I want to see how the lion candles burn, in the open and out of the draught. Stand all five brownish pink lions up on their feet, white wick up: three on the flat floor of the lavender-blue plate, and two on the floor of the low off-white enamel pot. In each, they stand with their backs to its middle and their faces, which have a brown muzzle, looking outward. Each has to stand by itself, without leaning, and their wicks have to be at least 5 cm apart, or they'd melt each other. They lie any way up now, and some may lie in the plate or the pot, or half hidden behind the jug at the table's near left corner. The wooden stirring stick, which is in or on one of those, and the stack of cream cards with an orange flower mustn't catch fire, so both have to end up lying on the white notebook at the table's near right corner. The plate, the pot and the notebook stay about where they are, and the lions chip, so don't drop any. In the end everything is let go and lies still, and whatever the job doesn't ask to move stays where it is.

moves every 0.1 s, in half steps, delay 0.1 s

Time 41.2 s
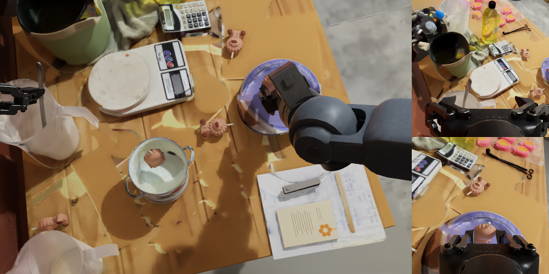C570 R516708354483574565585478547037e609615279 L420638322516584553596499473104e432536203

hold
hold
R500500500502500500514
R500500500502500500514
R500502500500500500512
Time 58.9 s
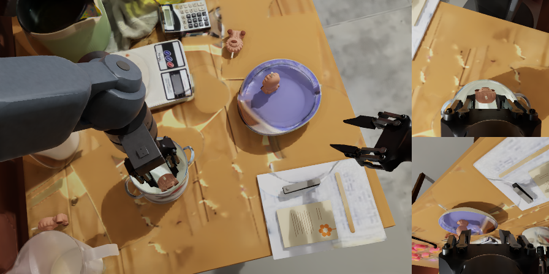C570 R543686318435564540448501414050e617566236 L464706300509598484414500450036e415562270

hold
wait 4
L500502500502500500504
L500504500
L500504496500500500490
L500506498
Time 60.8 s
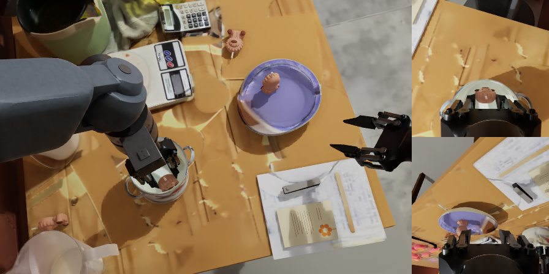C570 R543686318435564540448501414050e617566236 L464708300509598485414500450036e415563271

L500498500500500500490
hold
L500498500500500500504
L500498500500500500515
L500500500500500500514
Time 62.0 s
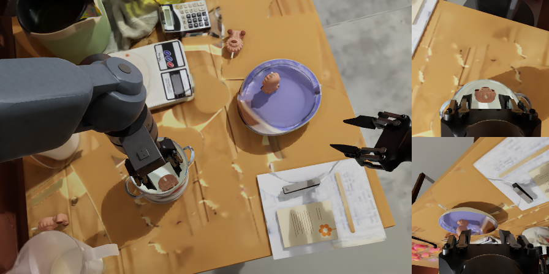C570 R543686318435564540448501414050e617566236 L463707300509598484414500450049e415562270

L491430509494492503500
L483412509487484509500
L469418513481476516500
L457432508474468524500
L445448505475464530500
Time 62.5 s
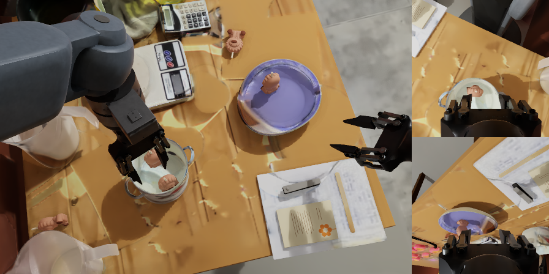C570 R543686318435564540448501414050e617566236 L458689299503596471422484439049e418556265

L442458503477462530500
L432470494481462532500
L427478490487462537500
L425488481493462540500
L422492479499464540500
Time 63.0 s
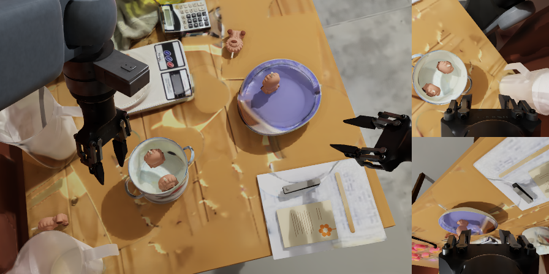C570 R543686318435564540448501414050e617566236 L442680296489588454457454423049e426554267

L416498475507464539500
L416504471513464539500
L417518467521466534500
L419528465527468530500
L423542457532466525500e454482450
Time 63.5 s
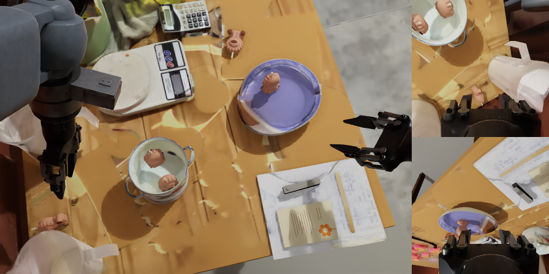C570 R543686318435564540448501414050e617566236 L420682290474587459500457410049e430550261

L430554456536468521500e442488451
L449566459531474513500
L465574465523480508500
L478566472512488503500e500512524
L488554475e527512536
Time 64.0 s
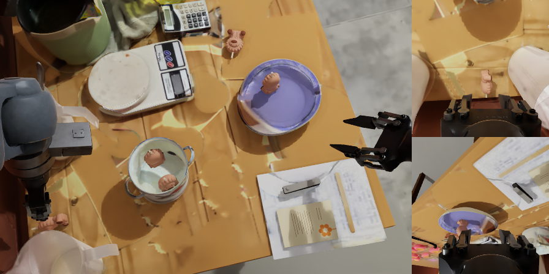C570 R543686318435564540448501414050e617566236 L406697284470593478528486405049e419549254

L489526491
L495508494
hold
hold
L492518495
L489536489502498500500
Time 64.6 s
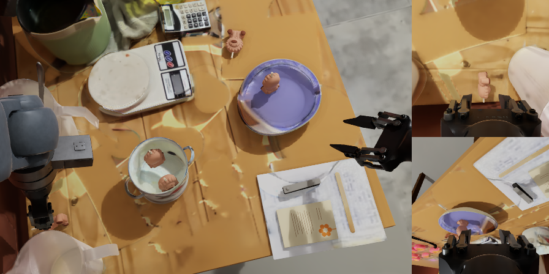C570 R543686318435564540448501414050e617566236 L405702282470593477528486405049e422550259

L489542483
L489538485e517518536
L491530489e527514532
L489522491
L494512495500500502471
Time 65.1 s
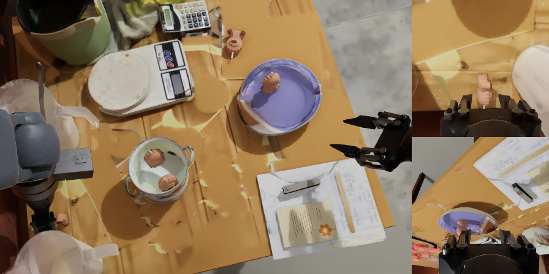C570 R543686318435564540448501414050e617566236 L402711279470593478529487405049e423554265

L498504498500500500471
L500500500500500500479
L500500500500500500493
L500500500500500500493
L500500500500500500493
L500488500
L500476500
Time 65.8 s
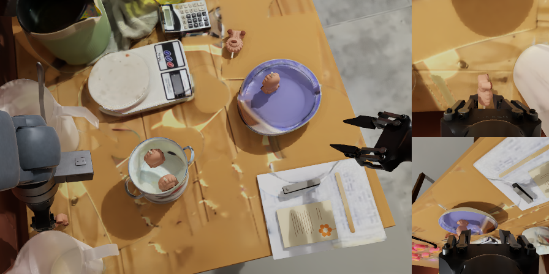C570 R543686318435564540448501414050e617566236 L402712279470593478529487405027e423555266

L500464502
L500458500
L498474502
L498492500
hold
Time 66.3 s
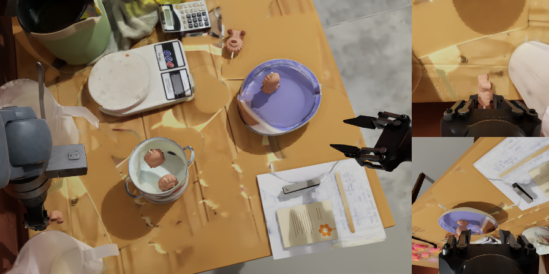C570 R543686318435564540448501414050e617566236 L402705279470593478529487405027e425550260

hold
hold
hold
L509476509502504500480
L519452518504508500490
L545446542512526501490
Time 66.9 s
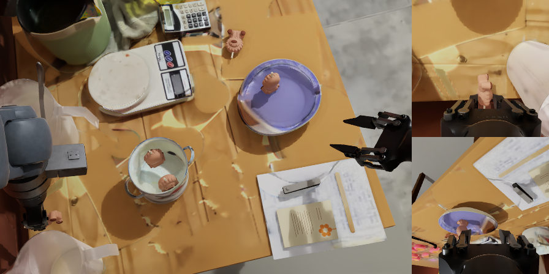C570 R543686318435564540448501414050e617566236 L403703279470593478529487405027e426549259

L567450556518540502490
L576462553520548504490e512474449
L570470548520552504490e496482455
L571478540516554503490
L567480540516554503490
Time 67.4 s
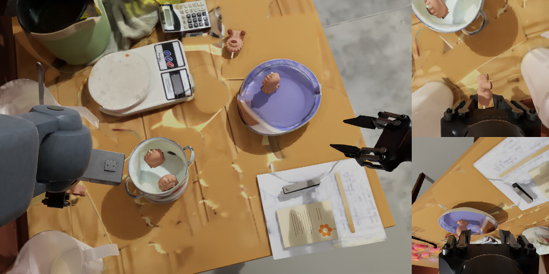C570 R543686318435564540448501414050e617566236 L418691294464593507489503401027e431541246

L563486536514554505490e494494481
L559488533514552505490e483500488
L562490531512552505490
L560490531509554507490
L558490529507556507490e486502499
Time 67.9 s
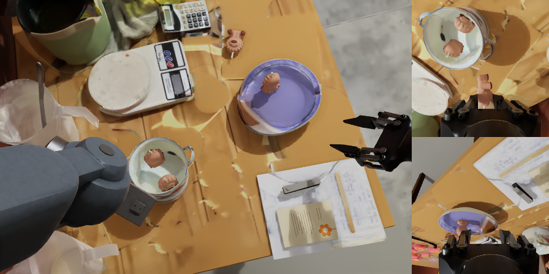C570 R543686318435564540448501414050e617566236 L434687305470589535443513419027e432540242

L554492529505554506490e470506501
L554494527503552506490
L554494527503554508490
L554494529503554508490e481506506
L552494529501552508490e467512511
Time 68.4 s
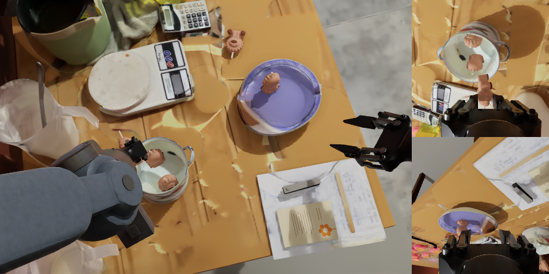C570 R543686318435564540448501414050e617566236 L447685313484585550412511454027e432539241

L554498527499552508490
L554496531499554510490
L550498530499552512490e480512518
L549496532499552510490e468518523
L556500531497550510490
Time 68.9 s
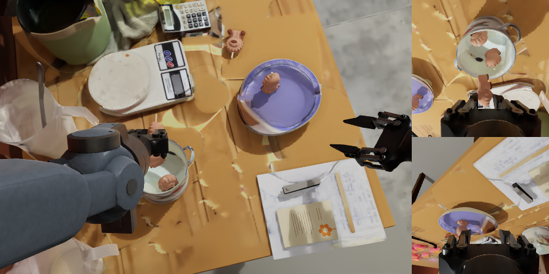C570 R543686318435564540448501414050e617566236 L463684321504585553400500508027e428542245

L555500533497550512490
L559504533495552512490e487520539
L557506533495552512490e476528546
L559518533497552510490
L558530531497552510490
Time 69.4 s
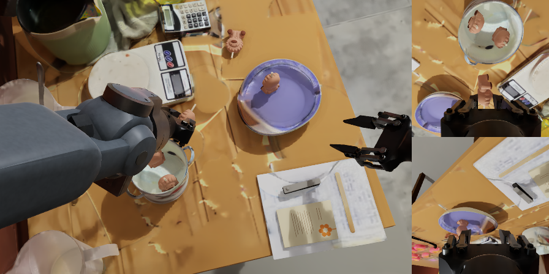C570 R543686318435564540448501414050e617566236 L478686327518588543416491554027e426547254

L542554522495550512490
L529568519495550512490e493556580
L513580509495538510490e479564577
L507582507498526504490
L506566501498516502490
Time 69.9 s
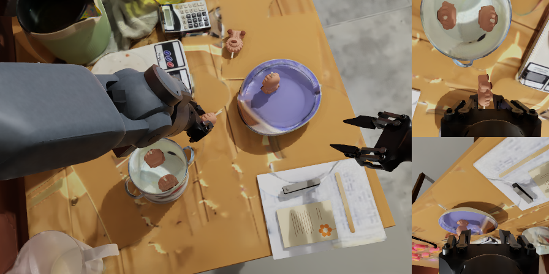C570 R543686318435564540448501414050e617566236 L486702331525592531447486584027e427557270

L500550500
L502524502e482526519
L500510502e477516508
L504498502
hold
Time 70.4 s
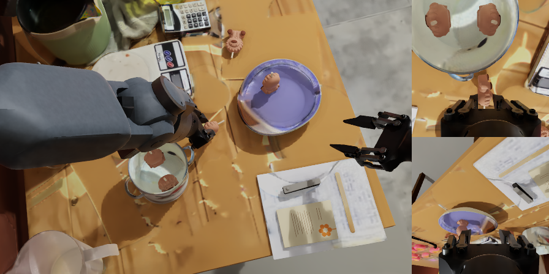C570 R543686318435564540448501414050e617566236 L486710331526592529452487586027e426564277

hold
hold
L500502500498502498504
L498504500494504497500
L496506500
L498506502e477518506
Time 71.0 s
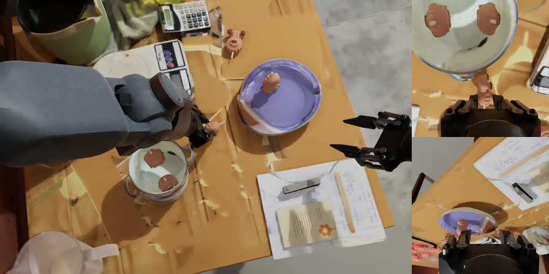C570 R543686318435564540448501414050e617566236 L486711330527593526453489588027e425565278

L500508500e473520508
L502508500
L502506500500500500490
L500506500
L500506500500500500504
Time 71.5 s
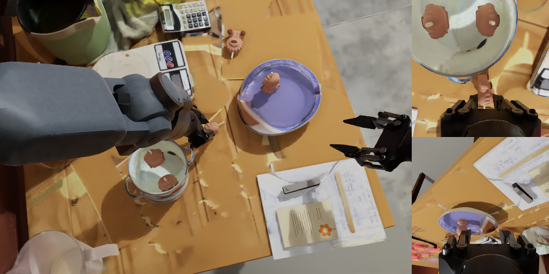C570 R543686318435564540448501414050e617566236 L486712331527593526453489588027e422568279

L500506500e486514505
L500500500
L500500500
hold
hold
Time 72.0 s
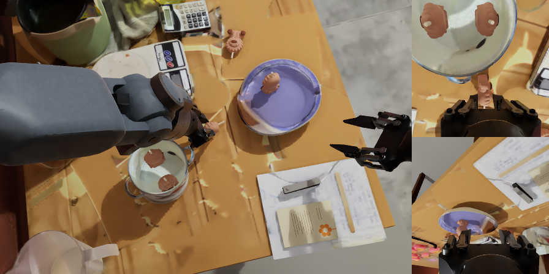C570 R543686318435564540448501414050e617566237 L486712331527593526453489587027e420569279

hold
hold
R481498506494504501500 L500500498500500500514
R463498513490510501500 L500500500500500500514
R452500516480520500500 L500500500500500500511
R449504512470530501500
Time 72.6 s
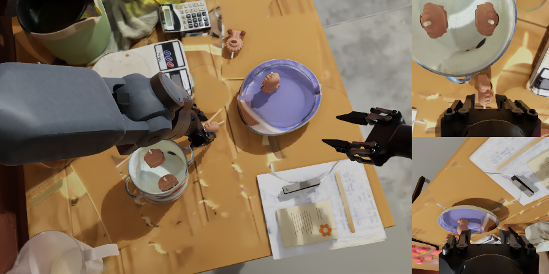C570 R539686321437566541442495418050e615565239 L486712331527593526453489588038e420569279

R447504511464534501500
R447506509460536501500
R451506514462538501500 L496480496e485492487
R456506516464538501500 L493458491e480476470
R459508514462538501500 L493420491
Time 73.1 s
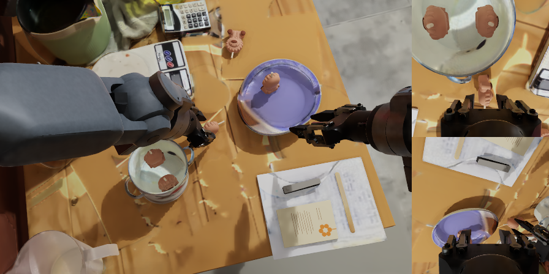C570 R528688324448577536421472446050e606561249 L485711330527593526453489587039e419569278

R460506517462538499500 L491398491500496500500
R460506517462538499500 L488376495498488502500
R462506519462538501500 L489368493494484501500e520420405
R464508519462540501500e446504547 L486362499494480499500e535418399
R464508521462540501500 L477364506496476502500
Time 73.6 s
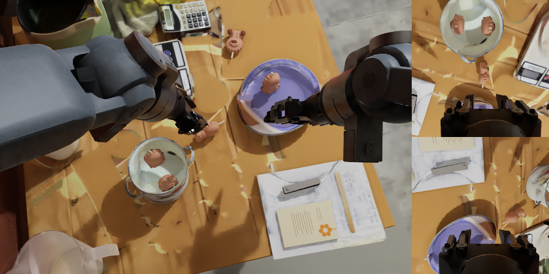C570 R517691326459589521409459496050e590558262 L483682327524594523445493583039e418552258

R460506521462538501500 L474366504496472500500
R462506523464540499500 L472366502494470497500e543448399
R462508523464540499500e470534550 L456370496495470494500e545454396
R462510521462540501500e485548553 L440372497499468494500
R458510524462540503500 L431454490499468490500
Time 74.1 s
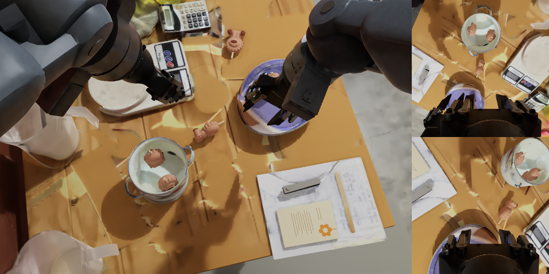C570 R508693328464593501417467544050e577563274 L474650324521595522426501567039e425539234

R458510524464540501500 L425530487499468490500
R456512524464542501500e488564551 L440600477493470487500e501502510
R456516524462540501500e498576552 L467622483495474488500e503506538
R450522522466536503500 L475624482495482492500
R452528522470534501500 L481610482495486492500
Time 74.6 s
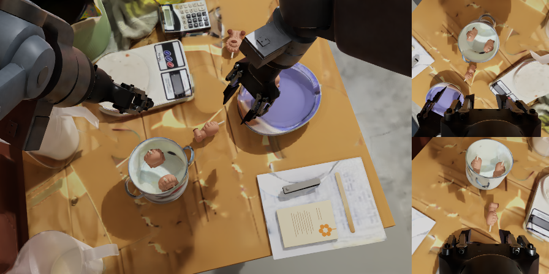C570 R497697330460590482440489580050e573577286 L461663323525593527412510546039e427538230

R463536507480522500500e495562532 L487580489496492496500
R474544500492510501500e508556523 L489562489
R484526495 L494530495e470514518
R496508500 L497512494e474510504
R500500504
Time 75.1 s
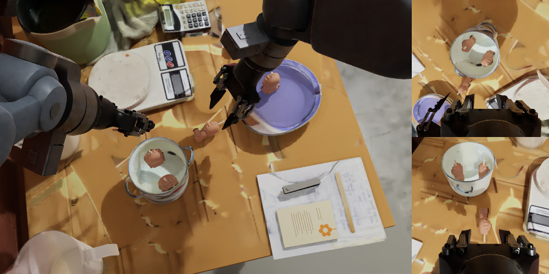C570 R489704330456587477452499587050e571589292 L459678321526593527410514541039e422542240

hold
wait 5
R492516495
R485534491
R481542484
R481540482e507540513
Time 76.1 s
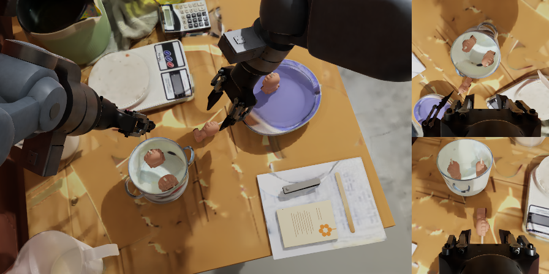C570 R487708331455587478452498588050e571591293 L459678321526593526410514541039e421542240

R485532487e513540509
R485522489
R493510493500502500469
R498504498500502500469
R498500496498498500477
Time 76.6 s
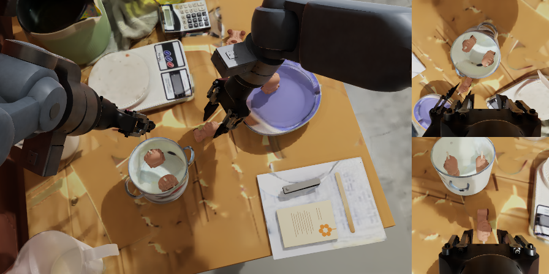C570 R485714329456587478453498588042e571597295 L459678321526593526410514541039e421542240

R498498498500498500493
R496498498500500500494
R498498496500500500494
R500486500500500500504
R500474500
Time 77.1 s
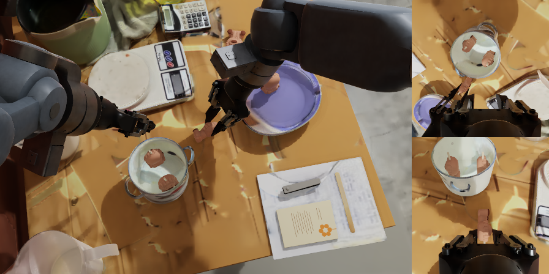C570 R485714328456587478453499588026e571597295 L459678321526593526410514541039e421542240

R500462500e523498494
R500456500e527498492
R498474500
R498492498
hold
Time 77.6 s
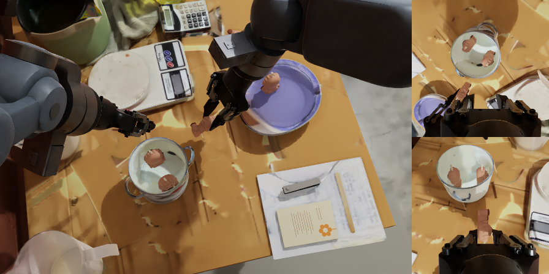C570 R484707328456587478453498588026e575596294 L459678321526593527410514541039e421542240

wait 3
R504478500508492499490
R508458503518484500490
R511452507532472501490
R520462506538466501490
R524470500540462499490e541466471
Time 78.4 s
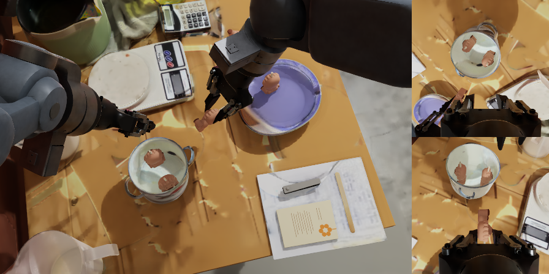C570 R487700330459590487440484579026e578588290 L459678321526593527410514541039e421542240

R528476502542462500490e545470468
R522478500542462502490
R526482498542460500490
R530488497540460499490
R530490499540462499490
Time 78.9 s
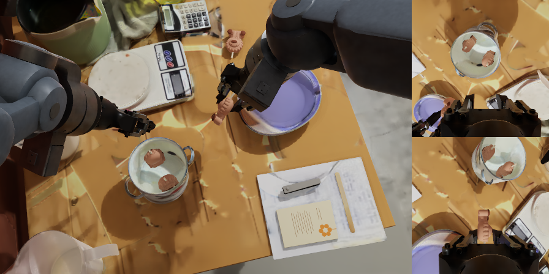C570 R494694334460591510418460541026e587580282 L459678321526593527410514541039e421542240

R530494499542462500490
R528494496542462500490
R528498496540462499490
R528500498540462499490
R530502501540464499490
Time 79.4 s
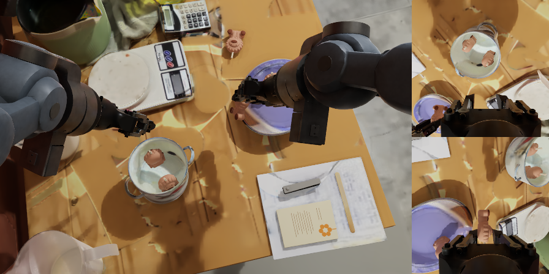C570 R501691338453583531412454492026e599578273 L459678321526593527410514541039e421542240

R532504501540464499490
R532506501540462499490
R532510501540464499490
R532516503540464499490
R532524501538464499490e540540483
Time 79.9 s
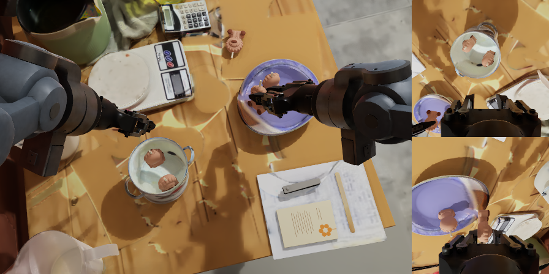C570 R508690341441568543423468445026e610582266 L459678321526593527410514541039e421542240

R532530503538464499490e533544491
R532534507540466499490
R526542506534472499490
R520548504528476500490
R512550501516484499490
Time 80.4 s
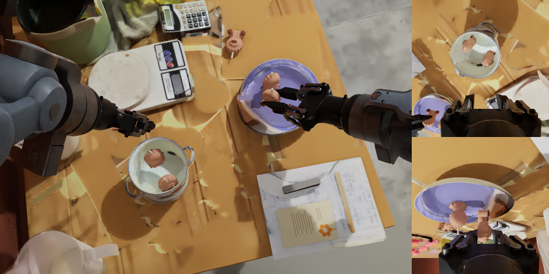C570 R513696341427552544446494416026e616591265 L459678321526593527410514541040e421542240

R510554501506494499490
R502532500
R502516500
hold
hold
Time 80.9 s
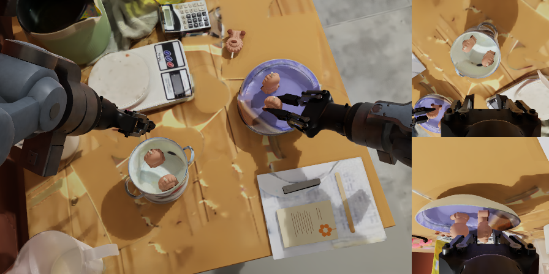C570 R514703341425550543450499413026e616597269 L459678321526593527410514541040e421542240

hold
R500504502502502504504
R500506502501504506500
R502510500
R502504502
R502502502e510514495
R500504500e510516495
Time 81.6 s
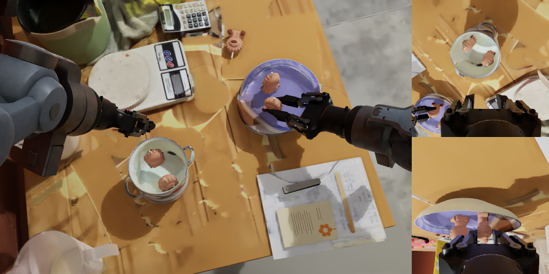C570 R514705342424548544449498414026e616599269 L459678321526593527410514541039e421542240

R502506500
R500506502
R502506502
R502508500
R500500500
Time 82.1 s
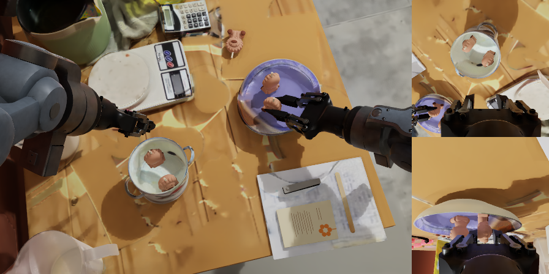C570 R514705342424547545449498414026e617600269 L459678321526593527410514541039e421542240

hold
hold
hold
hold
R500500500500500500515
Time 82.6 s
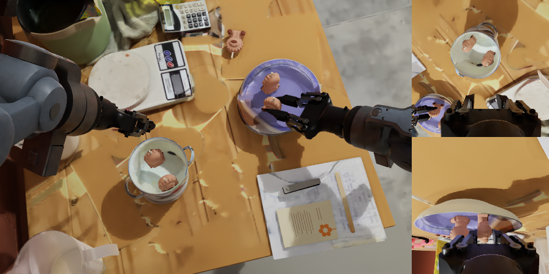C570 R514705342424547545448498414026e617600269 L459678321526593527410514541039e421542240

R500500500500500500515
R500500500500500500512
hold
hold
hold
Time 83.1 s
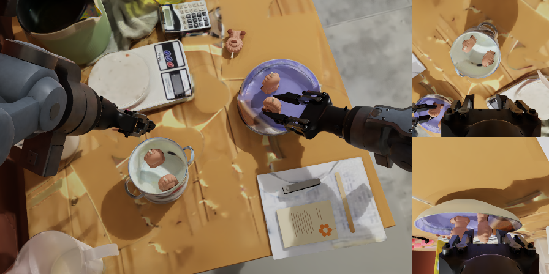C570 R514705342424547545448498414040e617600268 L459678321526593527410514541040e421542240

hold
R513488493
R525476484
R527446486498504500517
R521424492496510498517
R494406520490524495513
R472404542481538490500
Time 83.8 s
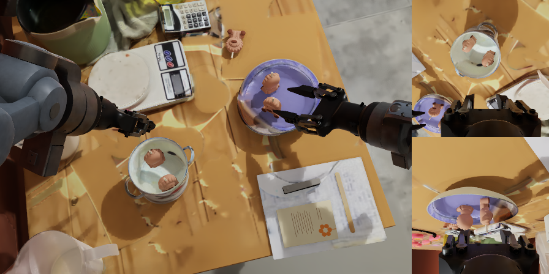C570 R520694341429551548442496419054e621593260 L459678321526593527410514541040e421542240

R449416552481540488500
R443438557483540486500
R444470563479542486500
R443478573479542486500
R445502576479544486500
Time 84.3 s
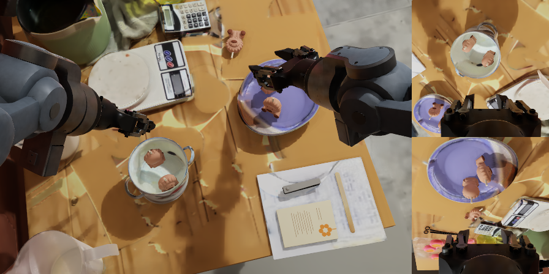C570 R510681356458569559414491450057e604579269 L459678321526593527410514541040e421542240

R447516578481544486500
R454546570481544486500
R460564569481546488500
R473578554483538490500
R484578545489530493500e433586552
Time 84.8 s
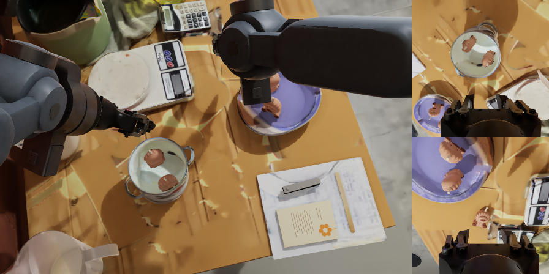C570 R500692371491584554401497489057e573582289 L459678321526593527410514541040e421542240

R497566534492518495500e473582538
R496556524496506502500
R501526516
R499510506
hold
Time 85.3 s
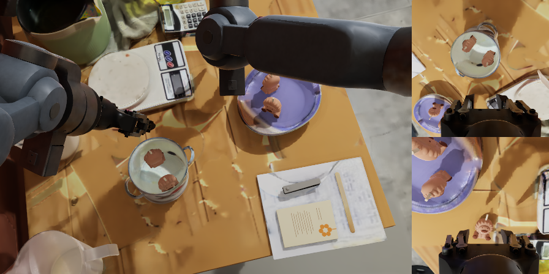C570 R499704377499586551400499500057e565595296 L459678321526593527410514541040e421542240

hold
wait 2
R499518510
R500534520
R504542520
R506538521e503554512
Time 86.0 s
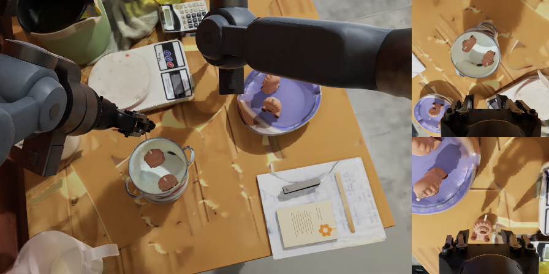C570 R499708379498586551400499499057e564598297 L459678321526593527410514541040e421542240

R505530516e509554511
R503526510
R503512508500502500472
R502504504500502500472
R500500500500500500480
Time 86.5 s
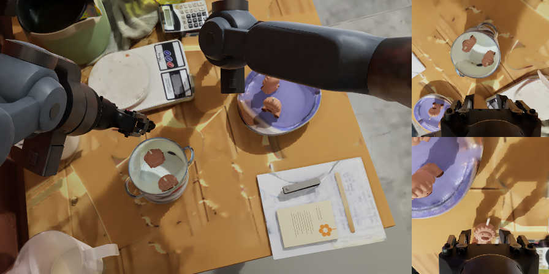C570 R499714382499586551400499500044e564606298 L459678321526593527410514541040e421542240

R500500500500500500493
R500500500500500500492
R500500500500500500492
R500488500
R500476500
R500460502e520502498
R502454502e524502496
R500476498
